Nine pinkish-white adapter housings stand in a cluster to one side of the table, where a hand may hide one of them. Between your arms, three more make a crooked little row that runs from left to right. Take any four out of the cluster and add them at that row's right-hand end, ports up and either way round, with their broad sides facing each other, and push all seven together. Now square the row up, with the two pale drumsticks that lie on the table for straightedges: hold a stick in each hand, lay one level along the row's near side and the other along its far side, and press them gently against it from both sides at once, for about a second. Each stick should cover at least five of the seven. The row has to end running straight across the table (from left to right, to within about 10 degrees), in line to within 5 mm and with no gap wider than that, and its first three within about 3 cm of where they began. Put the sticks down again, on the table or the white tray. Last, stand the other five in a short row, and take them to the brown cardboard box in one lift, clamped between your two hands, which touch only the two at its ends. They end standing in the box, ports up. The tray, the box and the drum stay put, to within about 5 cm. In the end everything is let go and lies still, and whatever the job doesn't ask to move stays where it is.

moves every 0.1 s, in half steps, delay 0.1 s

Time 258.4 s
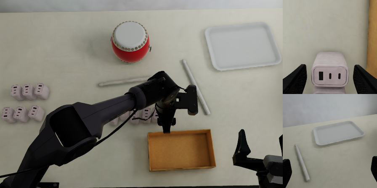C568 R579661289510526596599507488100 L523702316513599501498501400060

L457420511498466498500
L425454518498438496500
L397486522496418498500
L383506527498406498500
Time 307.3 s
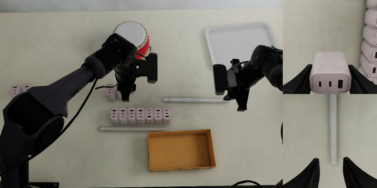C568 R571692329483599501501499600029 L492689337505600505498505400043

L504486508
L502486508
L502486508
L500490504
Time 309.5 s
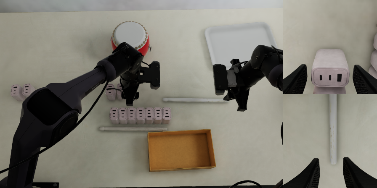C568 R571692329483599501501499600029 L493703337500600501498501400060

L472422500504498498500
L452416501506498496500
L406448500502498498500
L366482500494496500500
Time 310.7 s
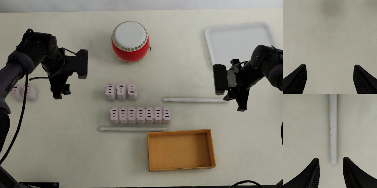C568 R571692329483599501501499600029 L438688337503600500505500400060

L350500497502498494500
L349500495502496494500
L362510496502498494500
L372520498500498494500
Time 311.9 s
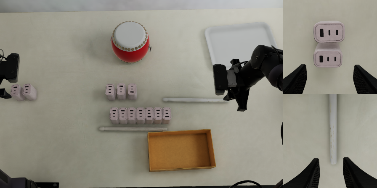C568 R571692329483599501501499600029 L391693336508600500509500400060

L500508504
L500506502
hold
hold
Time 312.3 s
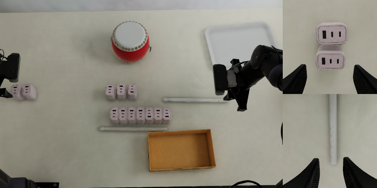C568 R571692329483599501501499600029 L392694337509600501509501400060

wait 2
L502528500
L506554500
L508562498
L508558496
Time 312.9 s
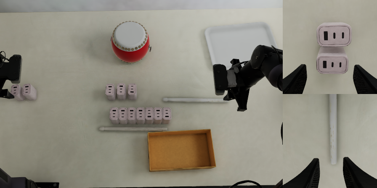C568 R571692329483599501501499600029 L391699337509600502509501400060

L506538498
L506524498
L508512498498500500472
L508504496498500500472
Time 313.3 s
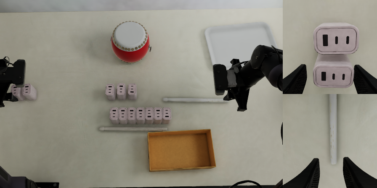C568 R571692329483599501501499600029 L391705338508600503510502400055

L508502496498500498483
L506502496498500498490
L506460494498500500490
L506420492498500500490
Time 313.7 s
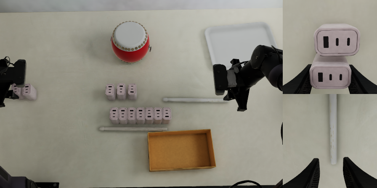C568 R571692329483599501501499600029 L392705338508600503510502400043

L510388493
L512374497
L552404497500502502490
L590436495498504500490
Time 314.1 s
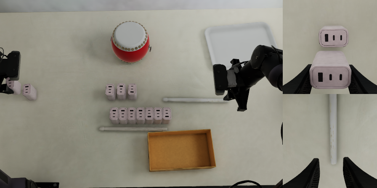C568 R571692329483599501501499600029 L394690338509600503510502400043

L628466497
L646484491498504500490
L654492489
L652494495500502500490
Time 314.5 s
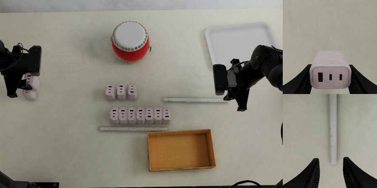C568 R571692329483599501501499600029 L415685337510599501506500400043

L650492501502502502490
L648492501
L648492503504502502490
L649492507
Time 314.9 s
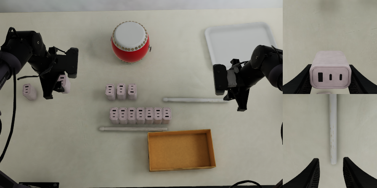C568 R571692329483599501501499600029 L441685336510600499503499400043

L651494509504502500490
L653494509
L653492507502502500490
L651492505
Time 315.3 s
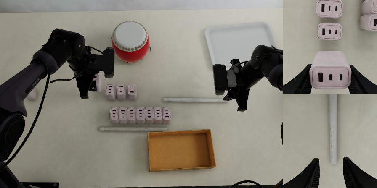C568 R571692329483599501501499600029 L467685337511599501501501400043

L642494502502502500490
L634498500506502498490
L622506501508502496490
L612510501508500496490
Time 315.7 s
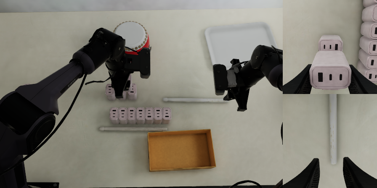C568 R571692329483599501501499600029 L492686337512599502499502400043

L570506504
L532498506
L506492508
L499490510
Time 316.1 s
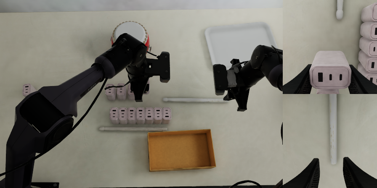C568 R571692329483599501501499600029 L503689336514599503498504400043

L497490510
L497490510
L496492508
L496496504
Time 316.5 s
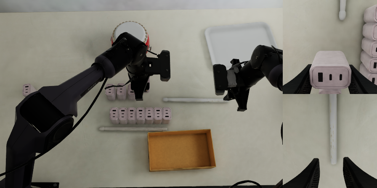C568 R571692329483599501501499600029 L504688337514599505498505400043

hold
hold
hold
hold
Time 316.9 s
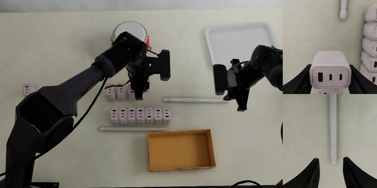C568 R571692329483599501501499600029 L503687337514599505498505400043

L498526500498500502490
L496556500496500504490
L490578501494500506490
L484590501492500506490
L488576503496502504490
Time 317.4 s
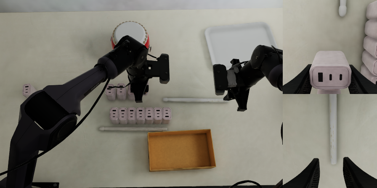C568 R571692329483599501501499600029 L502695337511599502499502400043

L494558502
L500538502
L502526502
L502516500500502498519
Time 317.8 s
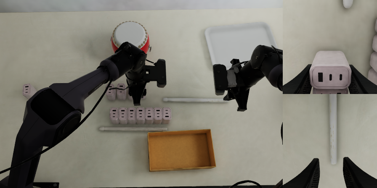C568 R571692329483599501501499600029 L500703338509600500500500400043

L500510498500502500519
L500472498500502500514
L500436496
L480416497
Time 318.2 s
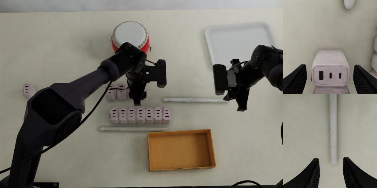C568 R571692329483599501501499600029 L501702338509600501499501400060

L458410496
L414440499502498498500
L374472497500496498500
L350494497500496498500
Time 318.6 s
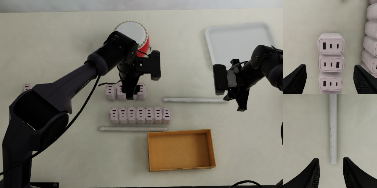C568 R571692329483599501501499600029 L492690338509600501500501400061

L350498499502496494500
L356496500504496492500
L358494500504496492500
L356496500504496494500
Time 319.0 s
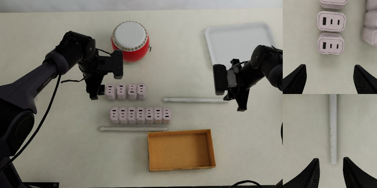C568 R571692329483599501501499600029 L466689337510600500505499400061

L356496498504496494500
L356496498504496494500
L356496498504496494500
L356496498504498496500
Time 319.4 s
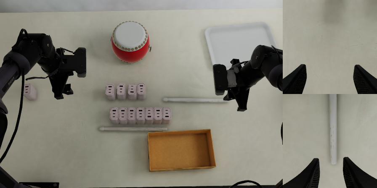C568 R571692329483599501501499600029 L440688338512599501509499400061

L355496494502498496500
L367506494502498496500
L377516491
L394534496500500496500
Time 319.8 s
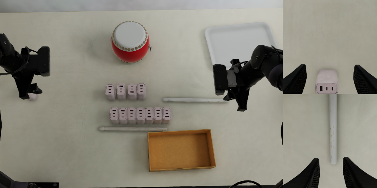C568 R571692329483599501501499600029 L415688338513599503513502401061

L404548498
L444536499
L476520503
L498506508
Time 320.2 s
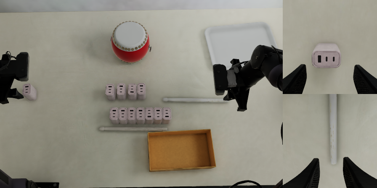C568 R571692329483599501501499600029 L401694336514599501513499401061

L505504510
L504504508
L504504508
L504504506
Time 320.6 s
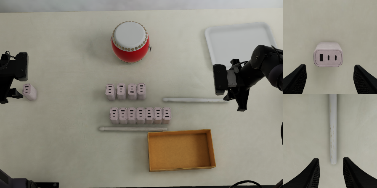C568 R571692329483599501501499600029 L400694337515599502513500401061

L502502504
hold
hold
hold
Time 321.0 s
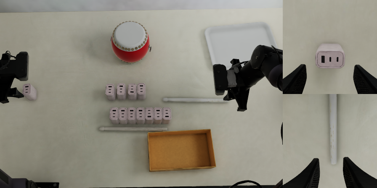C568 R571692329483599501501499600029 L401694337515599502513501401061

hold
L508526500
L514552501
L514562501
L514558497
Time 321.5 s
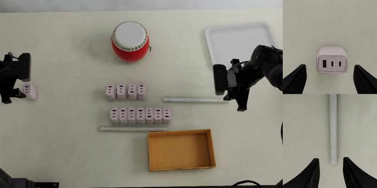C568 R571692329483599501501499600029 L401698338515599503513501401061

L510540495
L508526494
L506514492498500498471
L504506492498500498471
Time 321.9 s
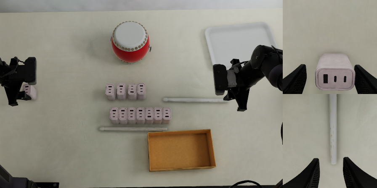C568 R571692329483599501501499600029 L402704339515599504513502401055

L504504492498500498483
L503502490496500498490
L503458488496500498490
L503414488496500498490
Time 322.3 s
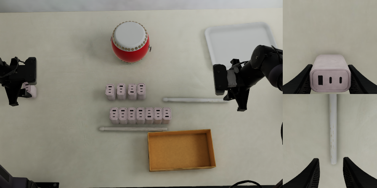C568 R571692329483599501501499600029 L403704339515599504513502401043

L511384489
L518372493
L566408492498502502490
L610444490498504502490
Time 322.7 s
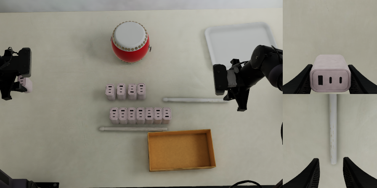C568 R571692329483599501501499600029 L406689339516599504512502401043

L646476491498506500490
L660490489
L664496490498504500490
L664496494
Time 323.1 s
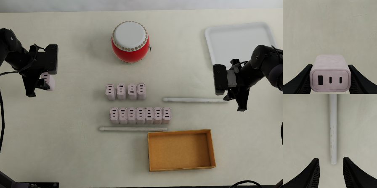C568 R571692329483599501501499600029 L430685338517599501507500400043

L662494497502502502490
L660494501502502502490
L661494505504504502490
L663496504502504500490
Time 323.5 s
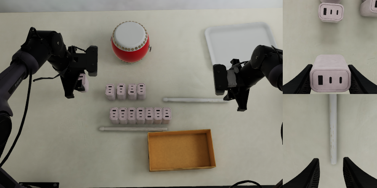C568 R571692329483599501501499600029 L458684337517599500504499400043

L663496504
L662494503502502500490
L654496499502502500490
L646500497502502500490
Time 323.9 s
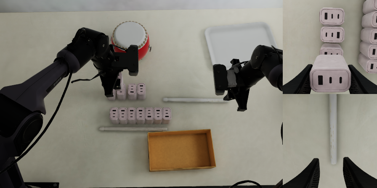C568 R571692329483599501501499600029 L486685338519598502500502400043

L630508498504502500490
L620514499506502498490
L572510500
L532502500
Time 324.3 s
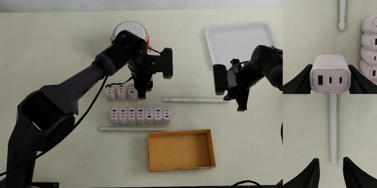C568 R571692329483599501501499600029 L509687337521598503497504400043

L502496504
L494492506
L492492506
L490492507
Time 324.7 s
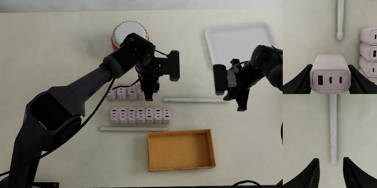C568 R571692329483599501501499600029 L512688337521598503497504400043

L492494506
L496494504
L498494502
hold
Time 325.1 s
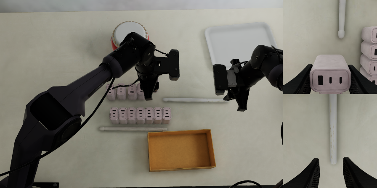C568 R571692329483599501501499600029 L512688337520598504498504400043

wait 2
L500526500498500502490
L498556500
L496578500494500504490
L492594500492500506490
L496580502494500504490
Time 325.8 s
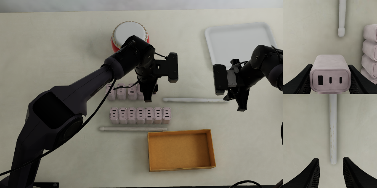C568 R571692329483599501501499600029 L511694337518598502498502400043

L500562500
L502542500
L504530500
L504522500502502498519
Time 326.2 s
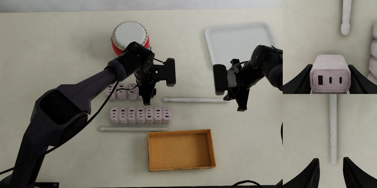C568 R571692329483599501501499600029 L509702338516599500499501400043

L504516498500502498519
R450498509500500506532 L502474496500502500513
R399496516501500510532 L502432496
R361494522501500514519 L474418496499502490500
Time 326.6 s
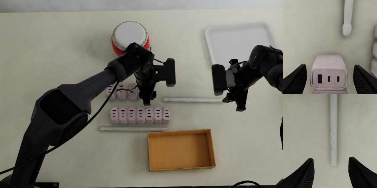C568 R567692329483599501500500600051 L510702338516599501499501400060

R345492527501502518500 L446418495501502480500
R345494529501504518500 L400454496500502464500
R345494529501504518500 L368486502501502450500
R353498529499506516500 L358506504503502448500
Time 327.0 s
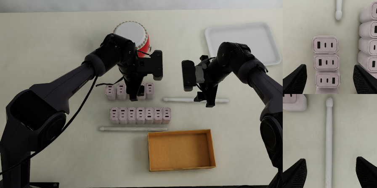C568 R543691333476597501498499600061 L498690336527596499499499400060

R359504526499506516500 L362512506505502452500
R373512525499506512500 L378520505506500466500
R383520523501504510500 L390528500505502476500
R423516517500504506500 L432520500503500486500
